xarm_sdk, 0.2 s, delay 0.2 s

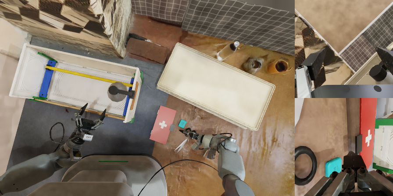R 183 -396 49, 26 77 -59, 18 56 81, 0. L 327 37 415, 79 -55 27, -26 -70 -67, 88. Camera 303 -199 1137, 9 2 -100, 0 -100 -2
right.set_servo_cartesian([182.9, -396.0, 48.8, 125.9, 0.5, 161.3])
right.set_gripper_position(0)
left.set_servo_cartesian([327.1, 36.7, 414.8, -68.4, -43.8, -140.1])
left.set_gripper_position(742)

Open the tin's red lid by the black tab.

right.set_servo_cartesian([195.8, -355.3, 23.6, 125.2, 0.2, 161.4])
left.set_servo_cartesian([326.9, 36.6, 414.8, -68.4, -43.9, -140.2])
